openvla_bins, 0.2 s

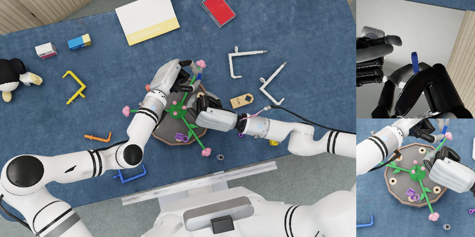R 67 -69 786, -32 -62 72, -95 23 -21, 26, tips -21 100 117, -37 123 138, -30 83 79, -44 83 63, -60 81 54. L 62 -114 761, 100 -4 9, -6 -95 29, 9, tips 14 101 113, 42 113 137, 32 81 77, 43 81 61, 56 86 48. Camera 1008, 0 -10 -99

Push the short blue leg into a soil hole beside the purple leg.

126 126 127 153 130 140 57 128 128 128 128 128 128 128 128 128 128 128 128 128 128 128 128 128 128 128 128 128 0 128 128 128 128 128 128 128 128 128 128 128 128 128 128 128
